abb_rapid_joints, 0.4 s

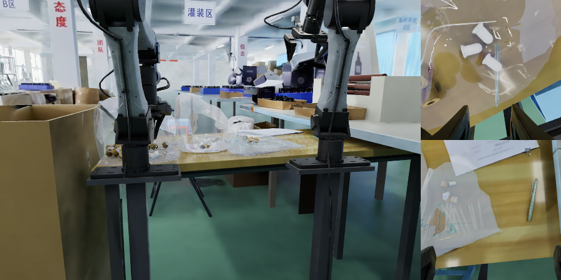R joints -13 76 97 -83 -6 -12, 275 -293 310, 48 1 -88, 2 -100 0, 98. L joints -7 69 43 -65 0 21, 169 228 75, -1 0 -100, -47 -88 1, 35. Camera -692 178 220, 97 -15 -19, -15 -99 0
T_ROB_R: MoveAbsJ [-12.6,76.4,97.3,-83.0,-6.1,-12.0], vmax, fine, tool0;
T_ROB_R: g_MoveTo 98.2;
T_ROB_L: MoveAbsJ [-7.4,69.2,43.4,-64.8,0.1,20.8], vmax, fine, tool0;
T_ROB_L: g_MoveTo 35.2;

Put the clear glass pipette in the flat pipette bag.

T_ROB_L: MoveAbsJ [-9.4,70.0,38.9,-59.7,0.1,18.8], vmax, fine, tool0;
T_ROB_L: g_MoveTo 27.4;
